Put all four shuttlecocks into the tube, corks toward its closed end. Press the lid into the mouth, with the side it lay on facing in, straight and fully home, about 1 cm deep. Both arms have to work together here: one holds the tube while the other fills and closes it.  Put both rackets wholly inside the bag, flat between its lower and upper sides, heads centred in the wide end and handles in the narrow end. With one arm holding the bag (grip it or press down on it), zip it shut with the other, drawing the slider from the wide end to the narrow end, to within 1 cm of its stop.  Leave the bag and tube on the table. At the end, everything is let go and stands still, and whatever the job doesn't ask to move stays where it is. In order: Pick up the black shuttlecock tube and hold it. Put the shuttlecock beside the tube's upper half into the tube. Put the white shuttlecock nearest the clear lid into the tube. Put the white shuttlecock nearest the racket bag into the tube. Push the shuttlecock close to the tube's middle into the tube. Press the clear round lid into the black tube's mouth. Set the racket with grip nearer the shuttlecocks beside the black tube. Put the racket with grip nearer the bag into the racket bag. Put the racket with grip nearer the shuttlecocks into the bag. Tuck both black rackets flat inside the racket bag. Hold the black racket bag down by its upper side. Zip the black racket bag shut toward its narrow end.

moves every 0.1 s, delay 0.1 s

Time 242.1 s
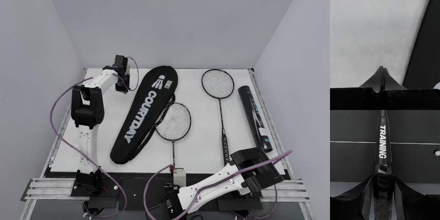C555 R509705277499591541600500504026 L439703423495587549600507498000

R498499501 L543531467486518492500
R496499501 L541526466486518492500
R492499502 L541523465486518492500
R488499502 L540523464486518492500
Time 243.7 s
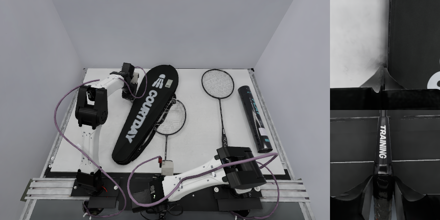C555 R494705286500591541600500498026 L450711414508592538598499482000

R467502510500496499490 L501499502
R470503512500495499490 L500499503
R478503518500494499490 L500499503
R482503522500493499490 L499499503
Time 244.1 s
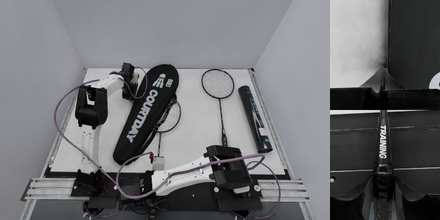C555 R486705290501591541600500498026 L450711414509592537598498482000

R484503526500493499490 L499499503
R483503528500493500490 L499499503
R483504530500493501490 L499499503
R485504531500493502490 L499499503
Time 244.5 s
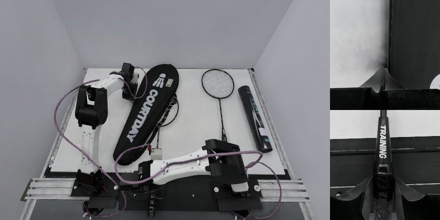C555 R486705299502591541600498499026 L451711414509592537598497482000

R488504534500494502490 L499499503
R492504537500494501490 L499499503
R496505538500495501490 L499498503
R499506537500495500490 L499497503
